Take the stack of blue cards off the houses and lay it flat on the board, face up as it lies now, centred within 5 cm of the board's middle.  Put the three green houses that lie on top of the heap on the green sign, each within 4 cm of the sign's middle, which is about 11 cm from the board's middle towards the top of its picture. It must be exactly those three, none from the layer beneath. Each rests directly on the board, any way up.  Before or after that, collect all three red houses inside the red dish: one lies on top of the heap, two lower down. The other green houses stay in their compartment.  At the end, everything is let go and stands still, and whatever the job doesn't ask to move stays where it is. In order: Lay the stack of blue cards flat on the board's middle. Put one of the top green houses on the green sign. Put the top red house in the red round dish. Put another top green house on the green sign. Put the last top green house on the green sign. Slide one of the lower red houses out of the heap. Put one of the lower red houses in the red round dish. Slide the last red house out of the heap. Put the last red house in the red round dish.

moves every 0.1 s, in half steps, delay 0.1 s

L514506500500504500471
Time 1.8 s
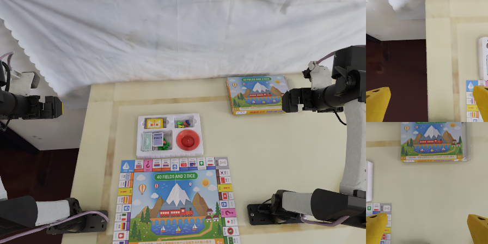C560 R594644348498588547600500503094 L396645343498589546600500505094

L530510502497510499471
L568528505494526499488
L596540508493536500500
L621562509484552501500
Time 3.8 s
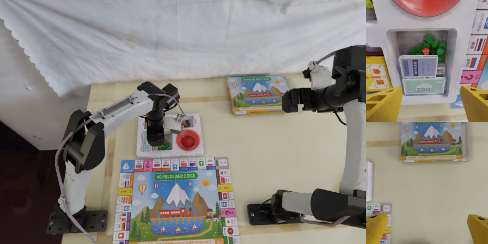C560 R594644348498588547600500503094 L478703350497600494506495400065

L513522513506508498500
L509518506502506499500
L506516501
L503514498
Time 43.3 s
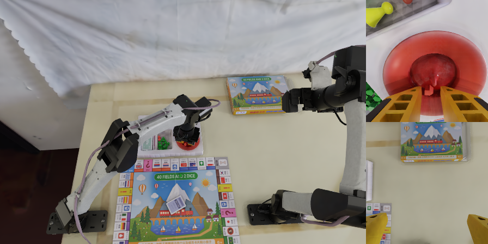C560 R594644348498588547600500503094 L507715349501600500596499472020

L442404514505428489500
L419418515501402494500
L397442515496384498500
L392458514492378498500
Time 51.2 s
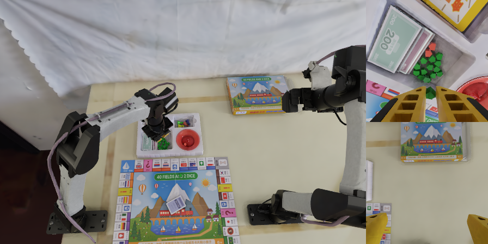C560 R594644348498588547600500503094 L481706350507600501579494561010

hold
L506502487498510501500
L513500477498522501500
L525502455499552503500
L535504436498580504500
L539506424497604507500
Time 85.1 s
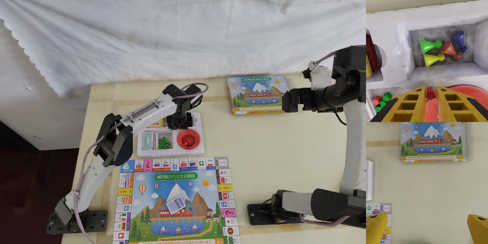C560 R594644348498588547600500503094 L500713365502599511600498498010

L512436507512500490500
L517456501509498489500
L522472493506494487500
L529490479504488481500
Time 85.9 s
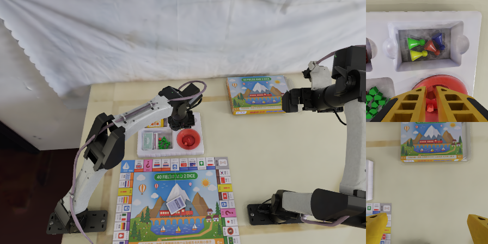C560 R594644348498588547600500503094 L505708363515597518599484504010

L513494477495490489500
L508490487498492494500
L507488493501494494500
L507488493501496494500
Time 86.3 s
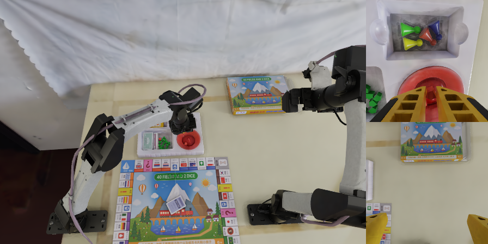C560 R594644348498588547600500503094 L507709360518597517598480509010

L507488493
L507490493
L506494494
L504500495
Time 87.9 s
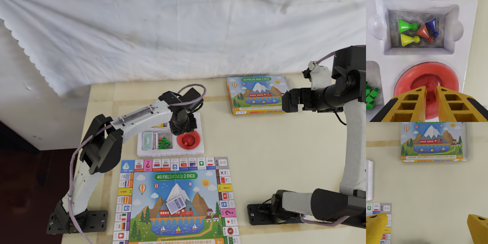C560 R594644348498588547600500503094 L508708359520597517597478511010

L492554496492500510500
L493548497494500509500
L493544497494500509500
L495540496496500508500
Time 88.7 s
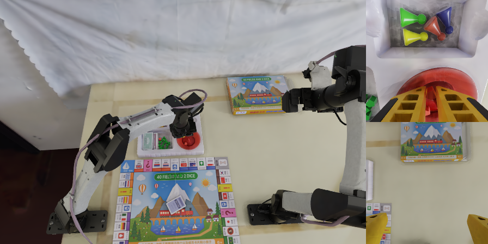C560 R594644348498588547600500503094 L507715358515598513598483512010

hold
L501498502500500500514
L501496502500500500509
L502480503503500498500
L506466506506500494500
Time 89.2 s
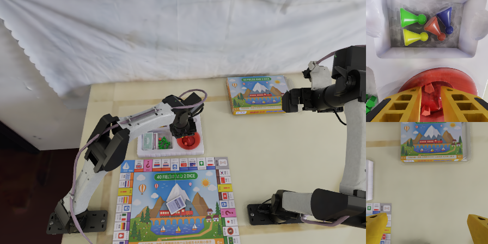C560 R594644348498588547600500503094 L507715358515598513598483512020

L507450507507500493500
L510434508509500489500
L491422515508500490500
L471412521506500494500
L439416524499502503500
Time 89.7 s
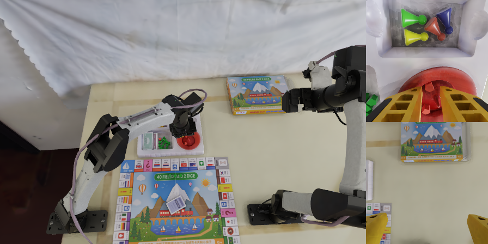C560 R594644348498588547600500503094 L506714358515598513598484512019

L414424533496506508500
L403438528492508510495
L407446516491512511495
L430456499491516508493
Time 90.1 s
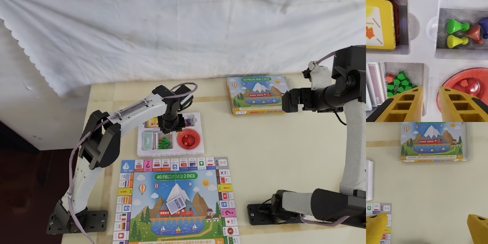C560 R594644348498588547600500503094 L491711359504600504599496513015

L447462489493516504494
L459476489495514503495
L460492483495510503495
L466504489495506503495
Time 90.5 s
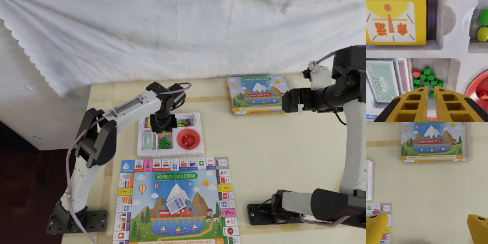C560 R594644348498588547600500503094 L483711357497600497600503507003

L468506492
L478502503
L479502504501502497500
L488490510504502495500
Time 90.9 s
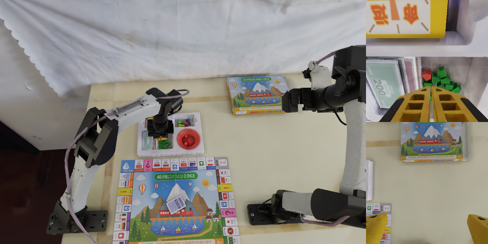C560 R594644348498588547600500503094 L480716354494600493600507505000

L495486515507502493500
L494484513506502494500
L491480508504502495500
L491478508
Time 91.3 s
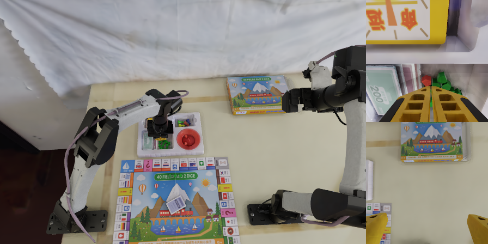C560 R594644348498588547600500503094 L480718355495600494600505505000

L491478508
L491478508
L491478508
L494478509
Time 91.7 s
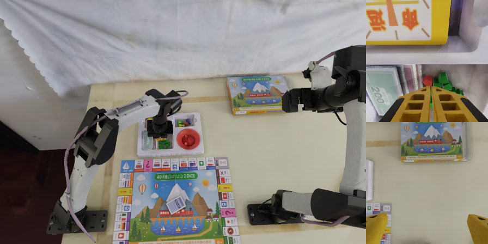C560 R594644348498588547600500503094 L479718355495600494600505504000

L499480506
L502488503
L502496499
hold
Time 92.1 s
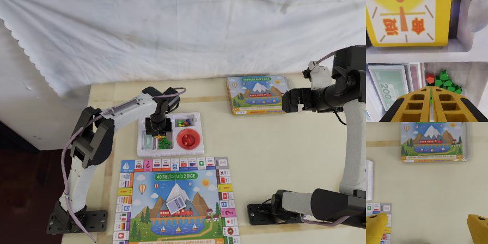C560 R594644348498588547600500503094 L479715356497600496600503504000

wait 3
L502508499
L503512501
L502518499497500502500
L501524497
L498528497495500503500
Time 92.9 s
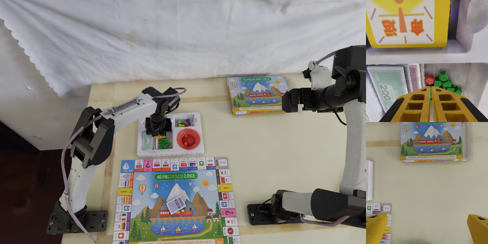C560 R594644348498588547600500503094 L479715356497600496600503504000

L498532494493500504500
L497534492492500506500
L496534493492500506500
L496538493492500506500
L494542492490500507500
L494542492490500507500
L494542492490500507500
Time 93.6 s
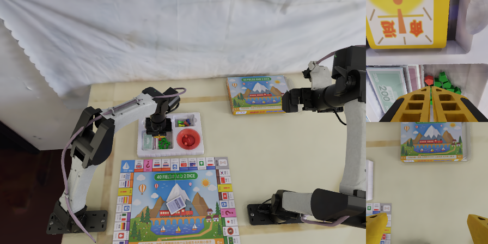C560 R594644348498588547600500503094 L479715356497600497600503504000

L496538493492500506500
L496536493492500506500
L496536493493500507500
L496534493493500507500
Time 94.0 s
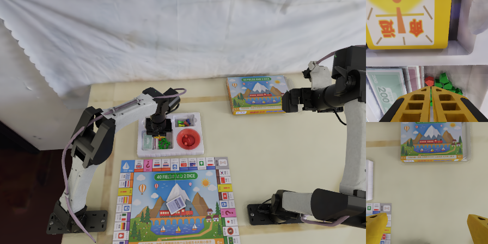C560 R594644348498588547600500503094 L479716356497600496600504504000

L497528495493500504500
L499514498
L502506499
L500506500
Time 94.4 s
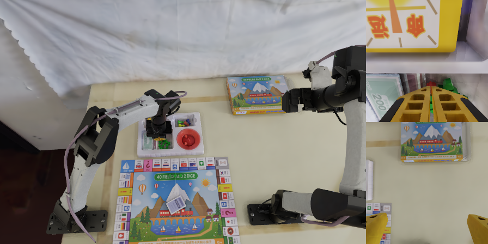C560 R594644348498588547600500503094 L478720355495600493600506504000

L500506500
L500506500
L500506500
L499506498
L499506498
L499506498
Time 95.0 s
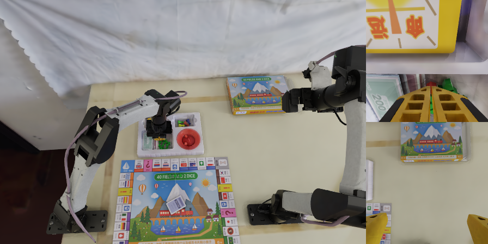C560 R594644348498588547600500503094 L478720356495600493600506504000

L499504498
L499504498
L499506510506500501500
L500506519511500502500
L503506522513500501500
L508506526513500498500
L507508524512500500500
L507508522512500500500
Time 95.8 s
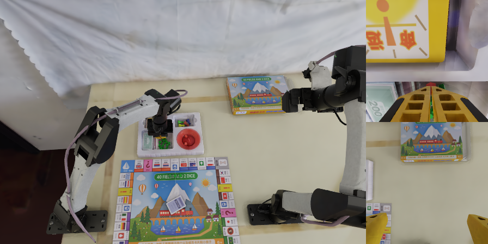C560 R594644348498588547600500503094 L480720358497600497600503504000

L506508520511500498500
L505508518509500499500
L500502512507500500500
L499496510507500500500
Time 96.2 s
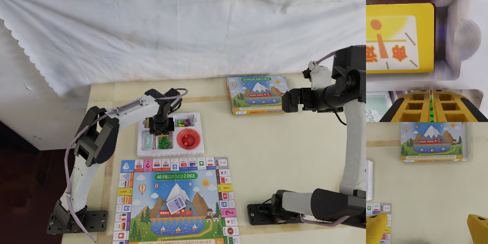C560 R594644348498588547600500503094 L482720361500600501600500504000

L499488510507500500500
L499482510509500499500
L500472512511500498500
L502464513512500497500
L502464513512500497500
L502464513512500497500
L502464513512500497500
L502464513512498497500
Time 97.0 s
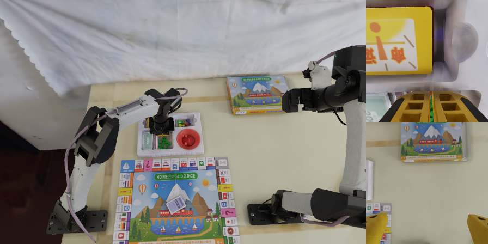C560 R594644348498588547600500503094 L482720361500600502600500504000

L499466510511500498500
L499468506508500497500
L501472504506500498500
L501482502
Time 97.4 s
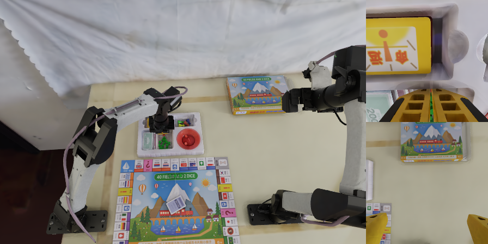C560 R594644348498588547600500503094 L482717363501600506600499504000

L499494498
hold
hold
L505492489502500499523
L508484480504500499523
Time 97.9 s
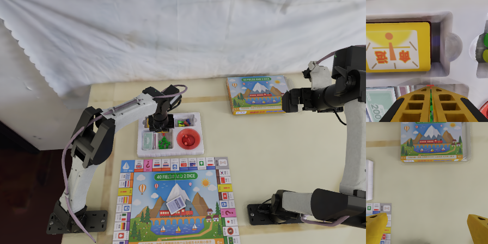C560 R594644348498588547600500503094 L482715363501600507600498504004

L511482476507500500513
L513484480510498501500
L509496485507498500500
L500508493504496502500
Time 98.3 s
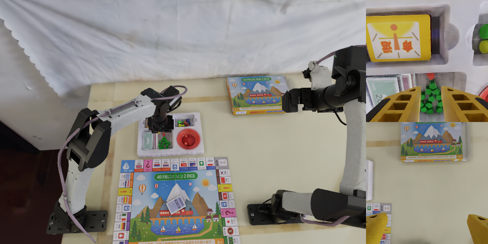C560 R594644348498588547600500503094 L482712361501599511600498503022

L494516502502494503500
L492520506502494503500
L496524508
L497526507
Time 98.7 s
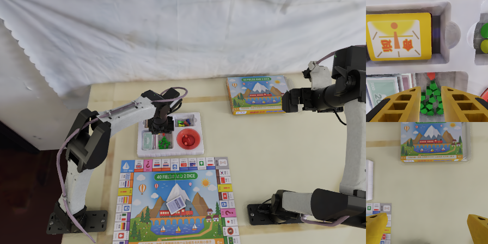C560 R594644348498588547600500503094 L482713361500599513600499503022

L499522506
L497522502
L497524499
L497524499
L497524499
L497524499
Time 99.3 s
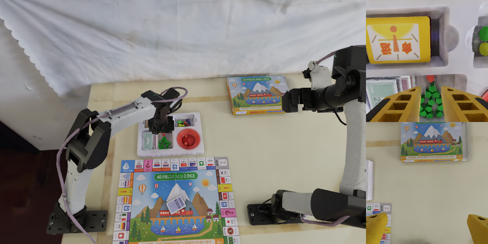C560 R594644348498588547600500503094 L482713361501599514600499503022

L496522498
L496522498
L496520498
L496516498
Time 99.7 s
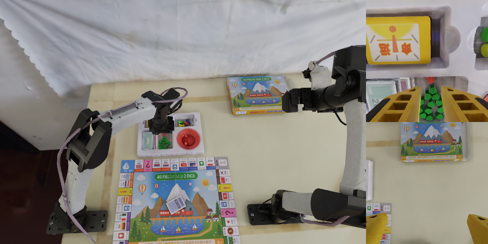C560 R594644348498588547600500503094 L482715361500599514600499504022

L497506499
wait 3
L501502502
L501506502
L501512502
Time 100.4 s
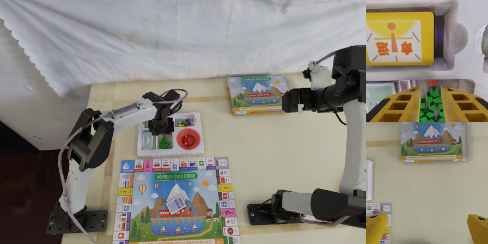C560 R594644348498588547600500503094 L482716361500599513600500505022

L497520499
L497522499
L498522501
L501514502
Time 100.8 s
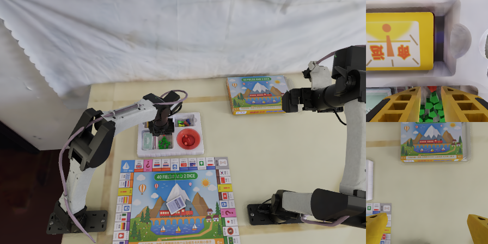C560 R594644348498588547600500503094 L482719362500599513600500505022

L501510502
L501504502
hold
hold
